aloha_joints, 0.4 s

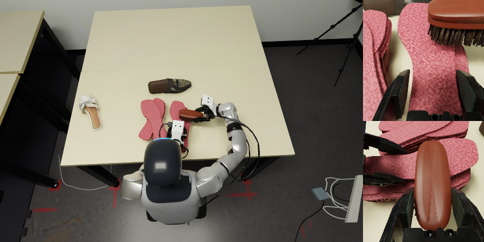R joints -69 -60 47 37 50 7 76, 349 -125 134, 18 84 -52, 98 -22 -3, 43. L joints -43 0 -35 -24 -61 63 83, 307 -39 91, 87 -12 -48, -18 -98 -7, 58. Camera -139 -43 1031, 46 -1 -89, -5 -100 -1
[-0.744, -0.007, -0.603, -0.414, -1.065, 1.103, 1.447, 0.71, -1.206, -1.044, 0.823, 0.640, 0.872, 0.128, 1.320, 0.52]

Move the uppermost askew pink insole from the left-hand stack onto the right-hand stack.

[-0.768, -0.032, -0.688, -0.359, -1.080, 1.019, 1.511, 0.55, -1.217, -1.015, 0.832, 0.650, 0.875, 0.110, 1.333, 0.00]
